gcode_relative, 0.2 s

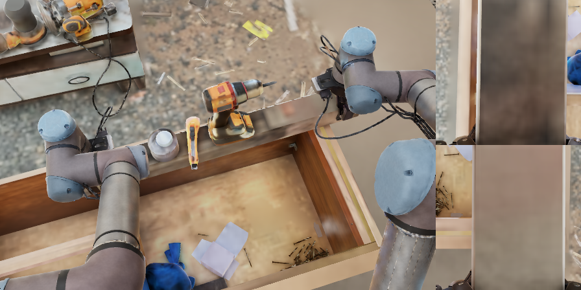R 631 -418 440, -1 -4 -100, 100 -9 -1, 78. L 693 288 414, -2 -4 -100, -100 8 1, 78. Camera 132 148 1641, 39 -16 -91, -37 -93 0

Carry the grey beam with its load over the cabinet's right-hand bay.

T1 G91 G1 X-0.4 Y-0.2 Z-1.4 A0.0 B0.0 C0.0 S67.9
T2 G91 G1 X0.5 Y0.5 Z-2.3 A0.0 B0.0 C0.0 S67.5
